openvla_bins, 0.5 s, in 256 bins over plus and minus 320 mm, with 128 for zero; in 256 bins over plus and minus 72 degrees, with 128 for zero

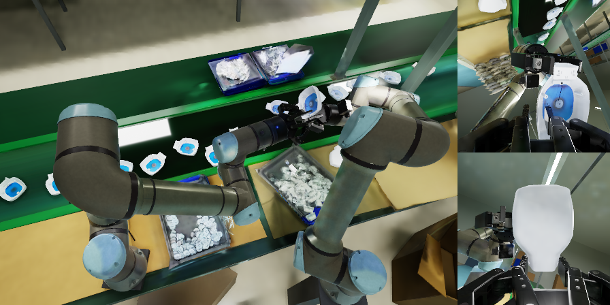R 236 -139 906, -89 -1 -46, -10 -97 23, 45. L 250 -111 827, 86 -34 37, -41 -91 11, 24. Camera 1065, 1 -54 -84

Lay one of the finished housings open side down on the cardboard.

128 128 128 128 128 128 15 116 128 116 128 128 128 69
